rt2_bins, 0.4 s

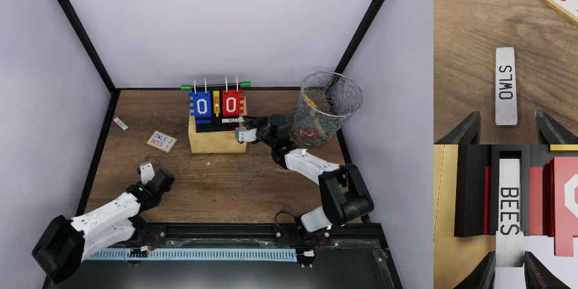R 400 -102 196, 77 56 -31, 35 3 93, 23. L 205 283 48, 63 29 -72, 40 -91 -2, 44. Camera -172 3 959, 52 1 -86, 0 -100 -1

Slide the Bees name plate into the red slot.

0 128 128 128 128 128 128 255 128 128 128 128 128 128 134
